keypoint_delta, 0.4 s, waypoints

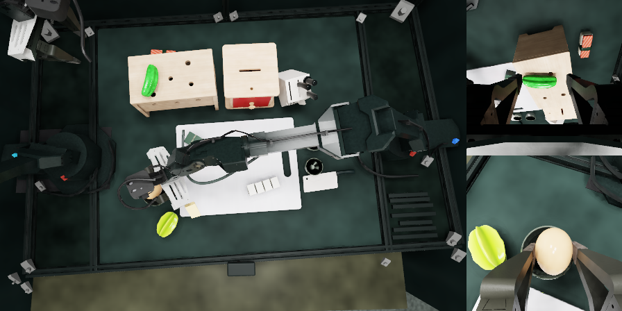R -207 655 2, -66 67 -35, -47 0 88, 40. L -328 489 299, 38 92 -5, 14 -1 99, 54. Camera 734, 0 99 14, 100 0 0

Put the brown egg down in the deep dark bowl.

R499514495499500503503500495 L500500500501500505499500496
